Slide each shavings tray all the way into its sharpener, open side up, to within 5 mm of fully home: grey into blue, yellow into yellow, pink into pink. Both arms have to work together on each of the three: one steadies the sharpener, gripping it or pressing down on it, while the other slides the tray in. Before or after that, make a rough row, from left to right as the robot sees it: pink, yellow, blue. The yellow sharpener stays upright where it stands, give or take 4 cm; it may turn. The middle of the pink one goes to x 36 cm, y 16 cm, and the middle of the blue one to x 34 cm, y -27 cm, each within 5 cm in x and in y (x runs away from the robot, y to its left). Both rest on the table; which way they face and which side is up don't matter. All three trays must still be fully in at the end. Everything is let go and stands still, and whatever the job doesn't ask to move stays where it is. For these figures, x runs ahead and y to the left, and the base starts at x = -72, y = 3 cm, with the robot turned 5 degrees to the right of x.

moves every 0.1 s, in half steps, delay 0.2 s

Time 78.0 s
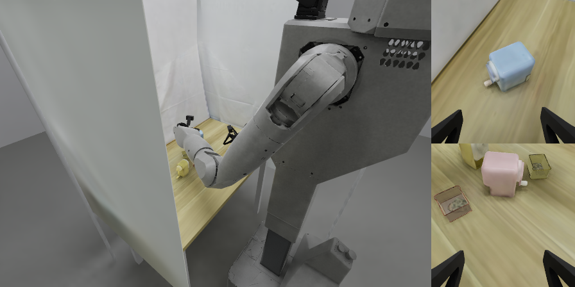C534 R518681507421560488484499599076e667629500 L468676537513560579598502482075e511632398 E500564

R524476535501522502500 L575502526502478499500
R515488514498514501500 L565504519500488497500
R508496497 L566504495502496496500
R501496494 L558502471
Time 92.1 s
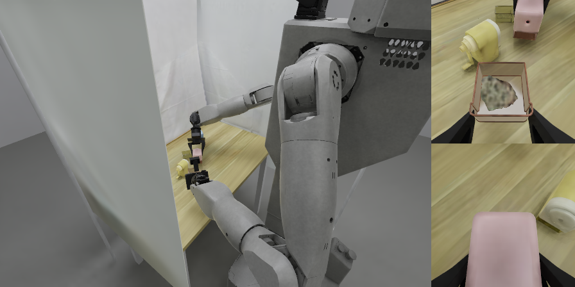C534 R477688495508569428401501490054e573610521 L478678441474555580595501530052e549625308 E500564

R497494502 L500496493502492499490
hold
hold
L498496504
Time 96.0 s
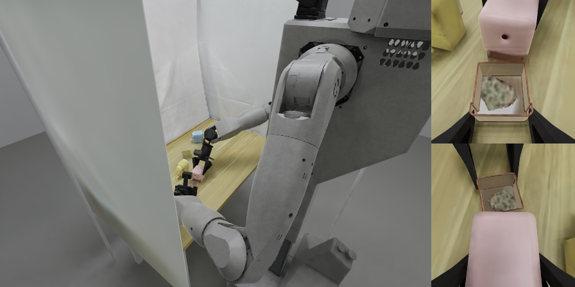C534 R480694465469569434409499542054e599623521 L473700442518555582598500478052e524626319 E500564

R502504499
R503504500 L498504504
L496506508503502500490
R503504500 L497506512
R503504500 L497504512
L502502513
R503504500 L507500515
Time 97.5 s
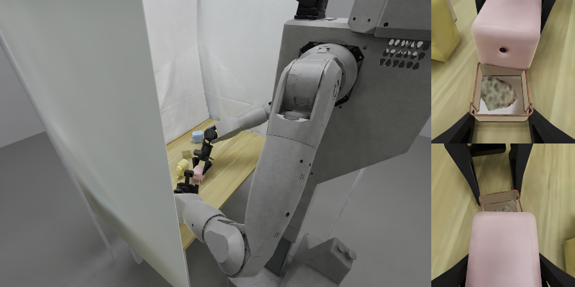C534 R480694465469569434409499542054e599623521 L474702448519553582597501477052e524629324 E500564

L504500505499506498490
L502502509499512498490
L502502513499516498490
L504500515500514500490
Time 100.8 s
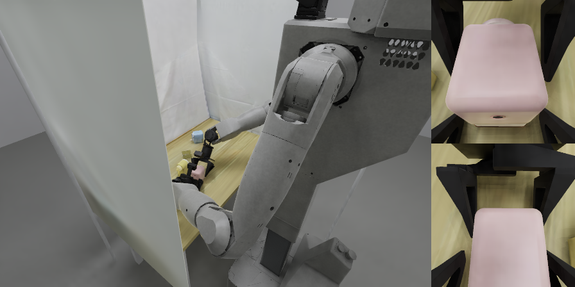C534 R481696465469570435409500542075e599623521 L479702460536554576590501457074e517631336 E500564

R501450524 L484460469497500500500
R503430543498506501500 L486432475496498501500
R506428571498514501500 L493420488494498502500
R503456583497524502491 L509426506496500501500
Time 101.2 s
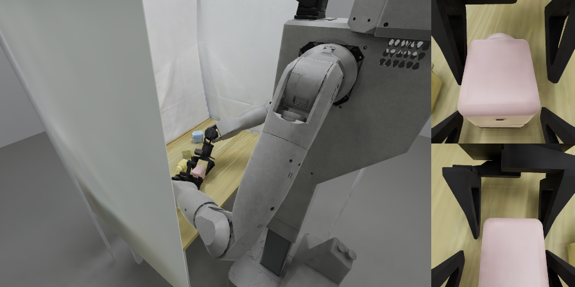C534 R481688466469568434409500542076e602622524 L476695458536555576590500457075e516630333 E500564

R498486584497530502491 L514440515496500501500
R503504550497520500495 L510466513
R506514538494520499500 L504488502
R494512555494530502500 L498502497
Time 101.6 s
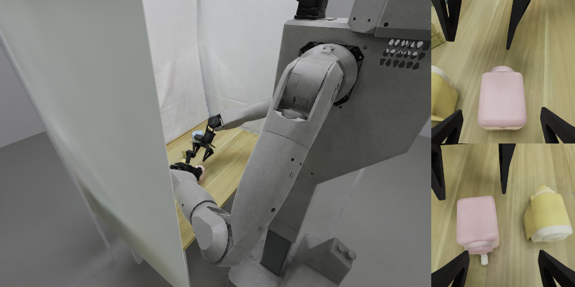C534 R480682483456567440418498557067e609620528 L479682460535557575590500457075e514627329 E500564

R486510571494536505500 L498502497
R493514573494534505500 L498502497
R495518576495536504500 L499502496
R494518572495534504500 L499502496
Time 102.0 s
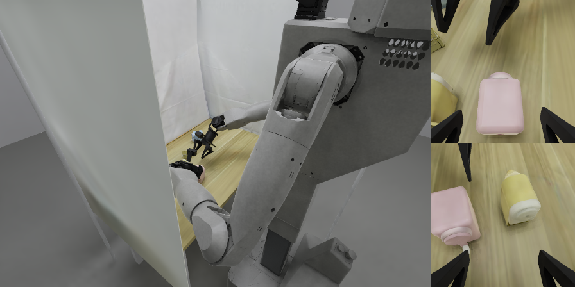C534 R477682491443562446430499571067e613622527 L479682460535557574590500457075e514627329 E500564

R494516568494534505500 L498502497
R492514566494532505500
R498510537497520502500
R496510531498516501500
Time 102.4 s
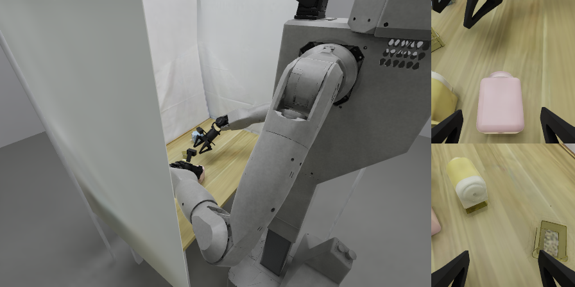C534 R475685509428558462453499588067e619624525 L478682460535557574591500457075e514627329 E500564

R491506534498518504500
R489506538498520504500
R494508525497514502500
R492512509497508502500
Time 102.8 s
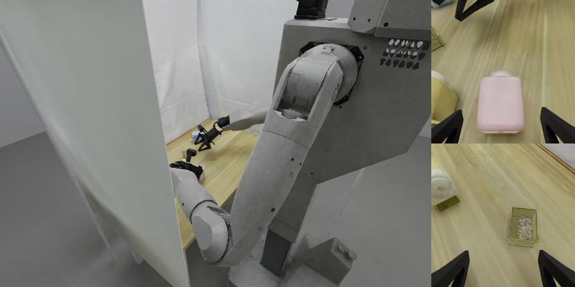C534 R474687516423557470463498593067e620626523 L478682460535557574591500457075e514627329 E500564

R488512504497506502500
R488510504
R486506505498504501500
R486506505
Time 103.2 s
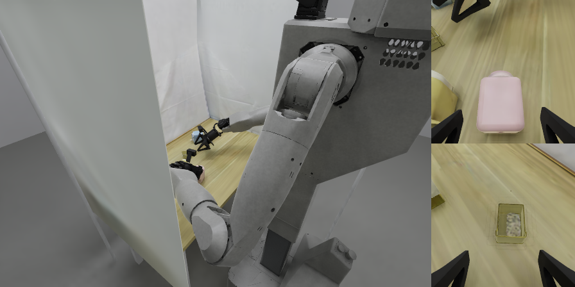C534 R473690519421555474469500595067e619627521 L478682460535557574591500458075e514627329 E500564

R486506505500504503500
R488504504e491510484
R492500503
R496498501
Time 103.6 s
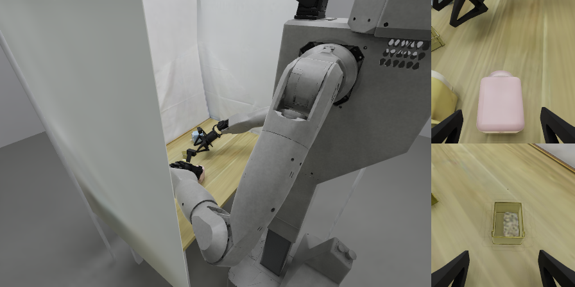C534 R471692520420555476471499596067e618628520 L478682460535557574591500458075e514627329 E500564

R501502494
hold
hold
hold
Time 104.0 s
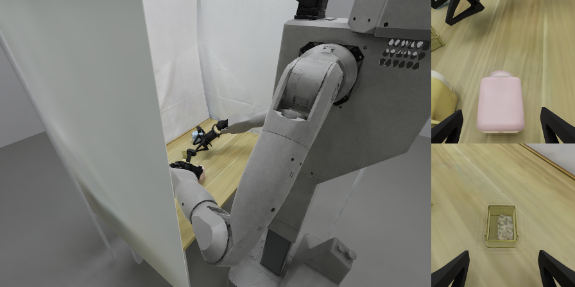C534 R470691521419554477472499596067e617629518 L478682460535557574591500458075e514627329 E500564

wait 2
R489516496 L503520508
R482530493 L505536514
R486528491 L506530515
R483518491 L509520518
R482514499 L505518519502500503500
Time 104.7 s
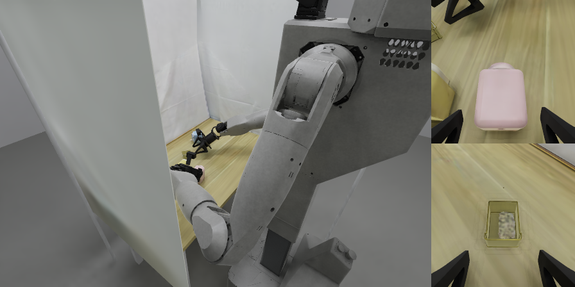C534 R469697519420555476472500596067e614630516 L479688460535558574591498458075e514628330 E500564

R484514505 L502520516
R487512500 L505518514
R490508497 L506510511
R492506499 L504506512
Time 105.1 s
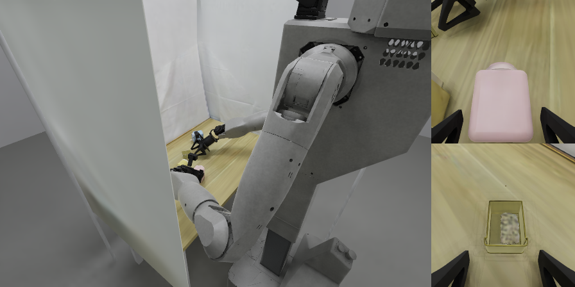C534 R466699519419554476472500596067e611631515 L480691462534558574591499458075e515629333 E500564

R491504502 L502506513
R490506503 L506510515
R490508500 L506510515
R492506499 L504506512
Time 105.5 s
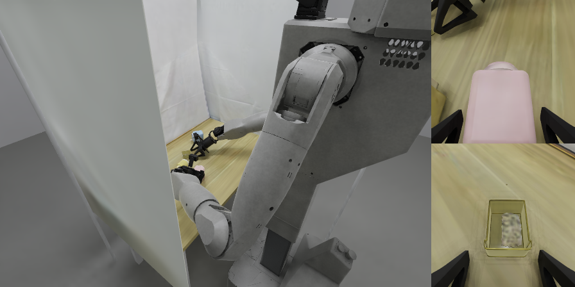C534 R465701518419554476472500596067e609631513 L480693464534558574591499459075e516630334 E500564

R496500501 L502500509
R497498502 L499498506
R498496504 L499498506
R498498504 L501498504
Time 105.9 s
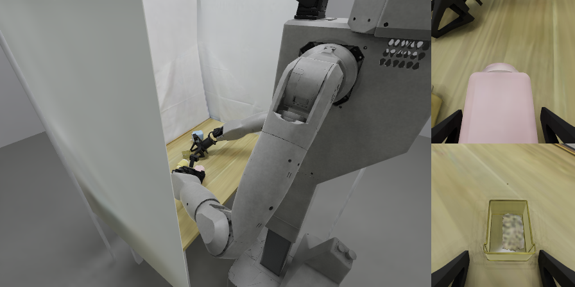C534 R464702518419554476472500596067e607631513 L481694465535557574591499458075e516631336 E500564

R498498504 L501498504
R498498504 L501498504
hold
hold
hold
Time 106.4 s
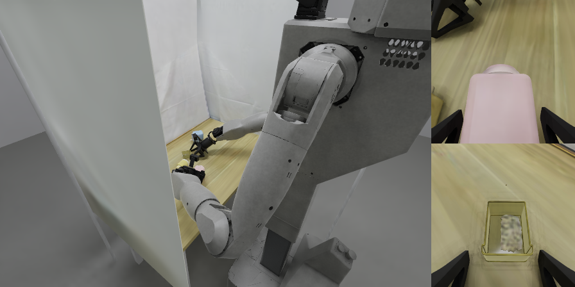C534 R464702518419554476472500596067e607631513 L481694465534557574591500458075e516631336 E500564

hold
R500498500 L503502500500500500468
R497496500 L503502500500500500468
R497496500500498500466 L503502500500500500481
R497498500500498500466 L502502499500500500490
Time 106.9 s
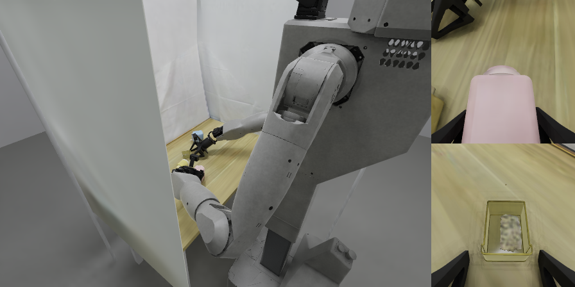C534 R464702518419554476472500596067e607631513 L481694465534557575591500458058e516631336 E500564

R498498501500500500481 L502502499500500500490
R500500497499500498491 L502500499500500500490
R500500497499500498491 L503490500
R500500497500500500491 L500480500
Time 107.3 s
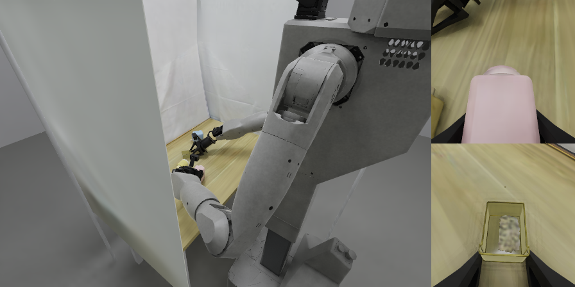C534 R463702518420554476471500596043e607631513 L481694466534557575591500458054e516631336 E500564

R502492499 L499468498
R502486499 L499462498
R500482500 L494464495
R500490500 L494478495
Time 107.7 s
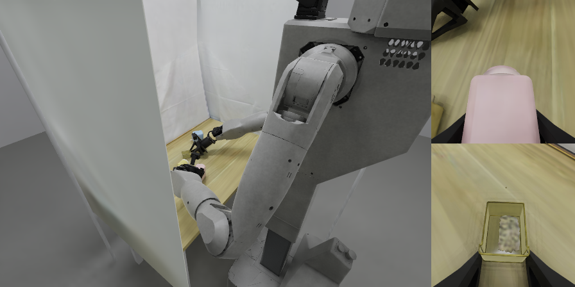C534 R463700517420554475470500595043e607631513 L482690466534558574591501458054e516631335 E500564

R502490506 L496490495
R503486508 L499496496
R502480506 L499496496
R502482506 L498496497
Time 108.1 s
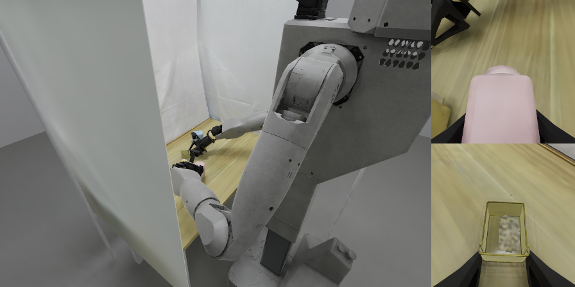C534 R462698516420554474470500595043e607631513 L481687466534558574591501458054e515630334 E500564

R502484506 L497498500
R502484506
R502488506
R502494506
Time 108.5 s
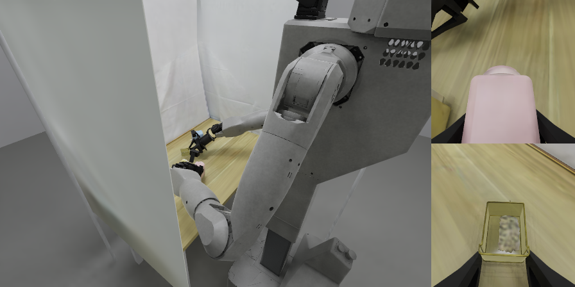C534 R462695516420554474470500595043e608630515 L481687466534558574591501458054e515630334 E500564

R504500505
R504500505
R502500503
hold
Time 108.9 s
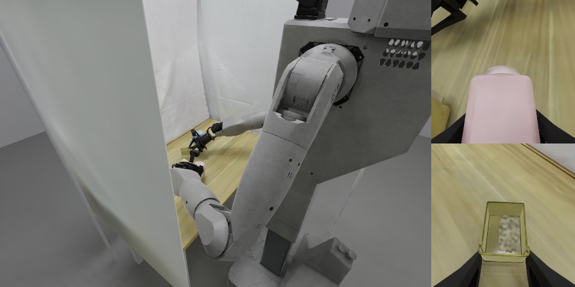C534 R462694516420554475470500595043e609630515 L481687466534557574591501458054e515630334 E500564

hold
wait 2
R509500488500488500490 L500470500
R515502476500474500490 L500440500
R514504482500478500490 L497442500
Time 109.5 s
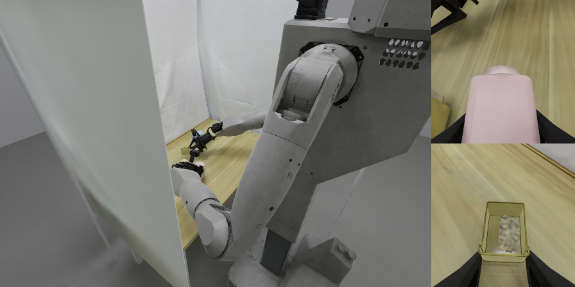C534 R463694516420554474469500595043e609630515 L481687466534558574591500458054e515629333 E500564

R507498492501482502490 L477448500502496503490
R510496487501478502490 L468446501500490500490
R512502483503478500490 L465442504500488500490
R510502487503480500490 L447464510501484502490
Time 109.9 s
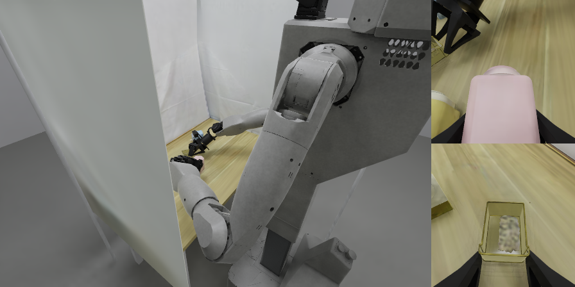C534 R466694511425553461454501589043e608628518 L480676466533557575592500460054e514628331 E500564

R511502484500478500490 L434490512501478502490
R511502484500478500490 L421500512500474503490
R505500494503486500490 L454498512500484500490
R504500489503486500490 L456494515502486499490
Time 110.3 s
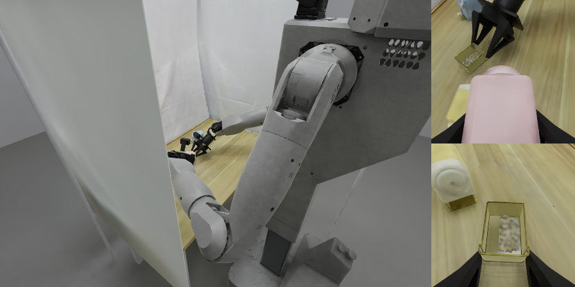C534 R469695507433553448440501580043e606626520 L466671466520558579597501475054e513628332 E500564

R510502480501480502490 L439494516503480500490
R511504479500478500490 L421494518501474502490
R506502491500486500490 L448494512501482502490
R499506488501488502490 L454494515503484500490
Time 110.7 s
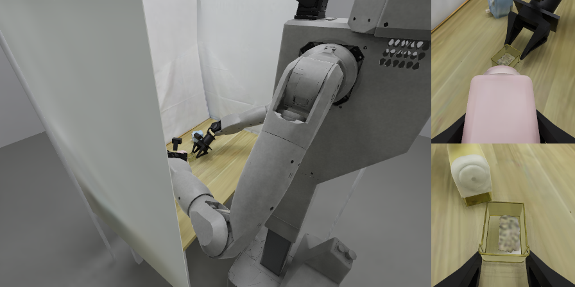C534 R471695504439554442432501573043e605625521 L457671468511558581599500486054e513629336 E500564

R499512478501486502490 L443496518502480499490
R500518470500484500490 L423494518500474500490
R497510477500488500490 L448490514501484502490
R492510486501494502490 L451490515503484500490
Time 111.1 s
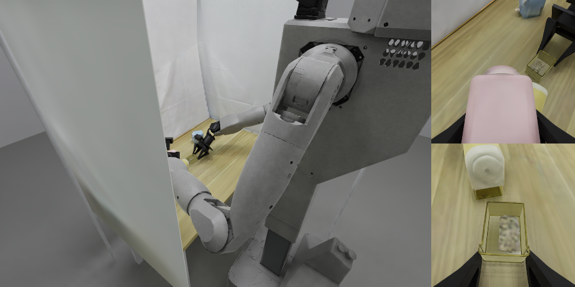C534 R473697502444554437425500567043e602624521 L445671470500558581600500500054e513631340 E500564

R491510492 L439496516503480500490
R493514490 L423496518501474502490
R494510489 L451492515501484502490
R497506490 L453488518501484502490
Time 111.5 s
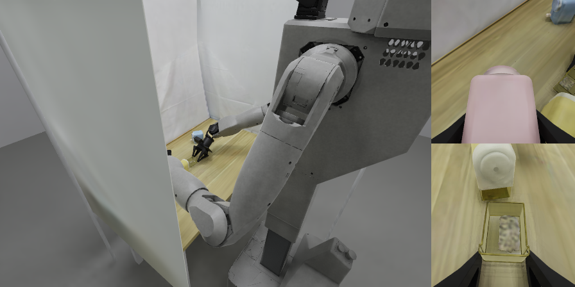C534 R472699500446554435423500564043e599625519 L433671471488558581599500515054e512633347 E500564

R498502494 L439494516501480502490
L422494516501474502490
L448490514501484502490
L455504517503486500490
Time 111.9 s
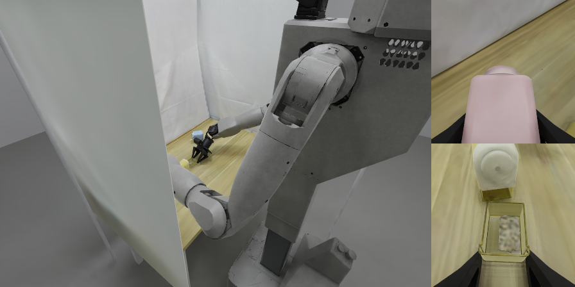C534 R472700499446554435423500563043e598625519 L419672473475558577595501531054e511634355 E500564

L446524516503482500490
L441530515500480500490
L471542515500492500490
L490548513
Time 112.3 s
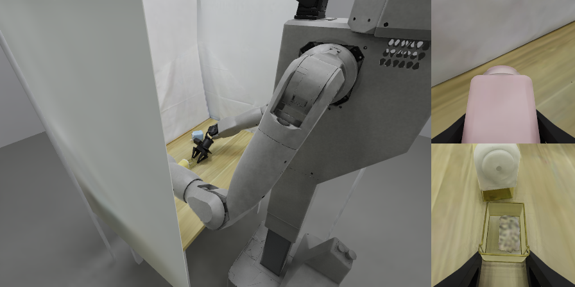C534 R471700499447554435423500563043e598625518 L411675474467558574591500541054e510635362 E500564

L496554505e509506528
L501540504e510506520
L503528508
L500520510
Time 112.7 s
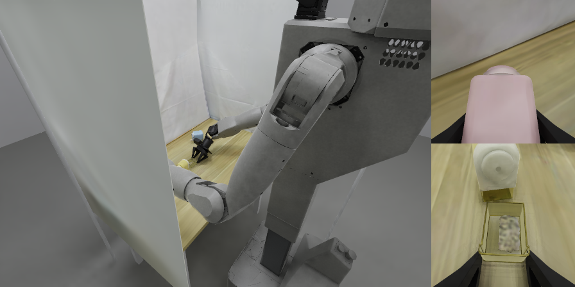C534 R471700499447554435422500563043e598625518 L408685475465558573590500543054e510635367 E500564

L498522507
L498518507
L499514508
L499508508
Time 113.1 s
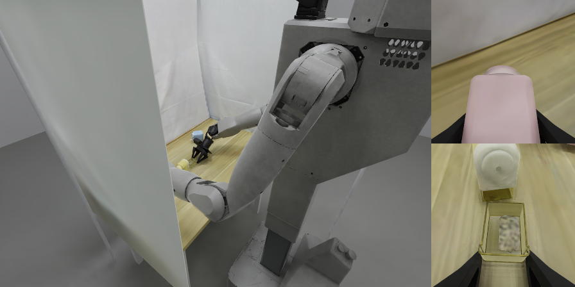C534 R471700499447554435422500563043e598625518 L408691475465558573590499543054e511636370 E500564

L496506508
L498508507
L498508507
L500510507
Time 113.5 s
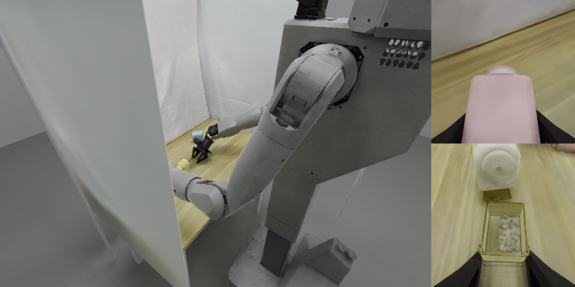C534 R471700499447554435422500563043e598625518 L408694475465557574590499543054e510636371 E500564

L502506506
L505506504
L505506504
L505506504
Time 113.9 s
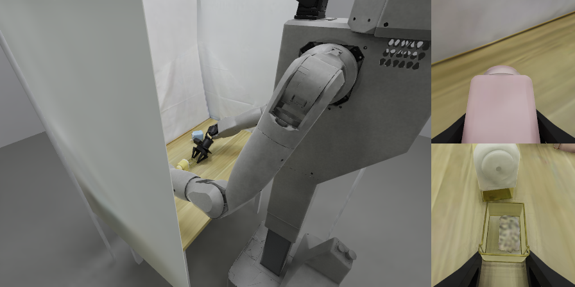C534 R471700499447554435422500563043e598625518 L407694476465557574590499543054e510635372 E500564

L505504504
L505506504
L504504502
L504504502
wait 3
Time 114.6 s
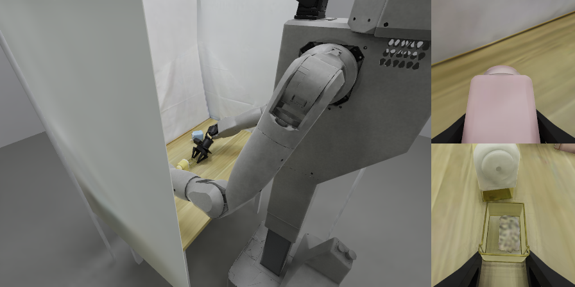C534 R471700499447554435422500563043e598625518 L407694477465556575590500543054e510635372 E500564

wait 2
L500500500500498500524
L500500500498498501524
L500500500498500501517
L498498497
L499474483
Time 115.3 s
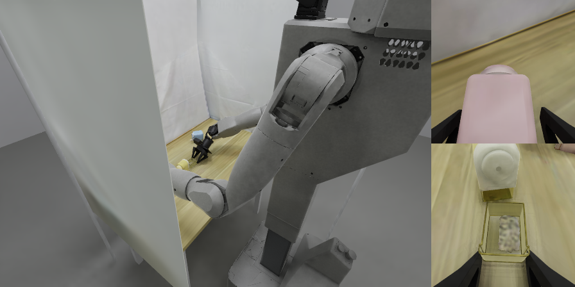C534 R471700499447554435422500563043e598625518 L408695477465557574590500543076e511636372 E500564

L508454471
L513426458
L514412449
L535430466501498502460
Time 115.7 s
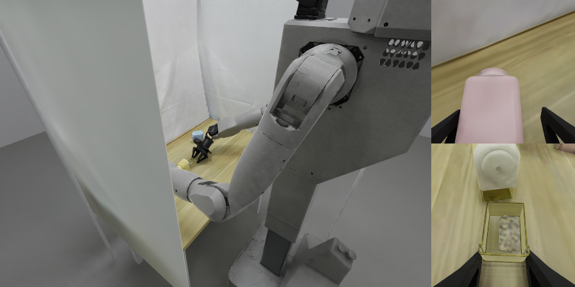C534 R471700499447554435423500563043e598625518 L410689475465557574591501542076e512636368 E500564

L558456486500498500460
L570480500499498498460
L582496503499498498460
L577498502500496500474
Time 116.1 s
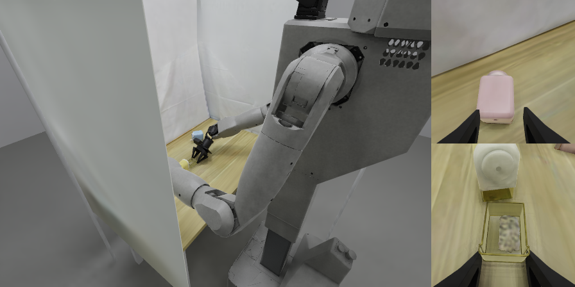C534 R471700499447554435422500563043e598625518 L416675469462557573590502544034e518638357 E500564

L581504501500498497492
L553504500
L552502498500498500500
L559498498500496500500
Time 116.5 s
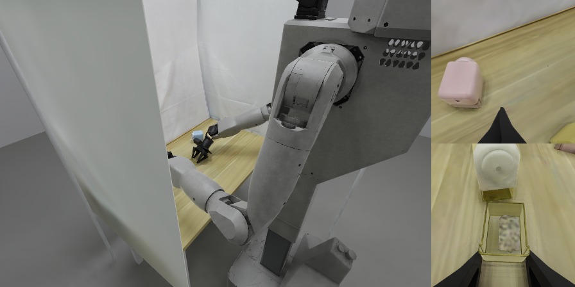C534 R471700499447554435422500563043e598625518 L432675470463558573589501545000e528641353 E500564

L578496504500496500500
L560506502
L557506502
L552502498499498498500
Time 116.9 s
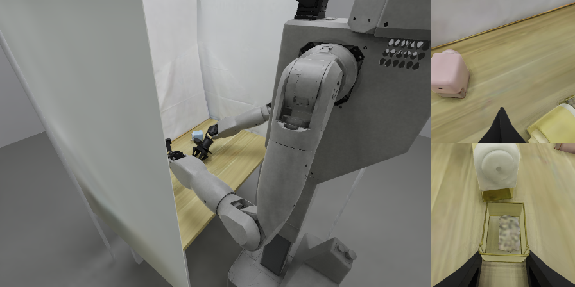C534 R471700499447554435422500563043e598625518 L445675470461558572588501548000e538643350 E500564

L548494501
L546502501502498499500
L528502501
L522502499
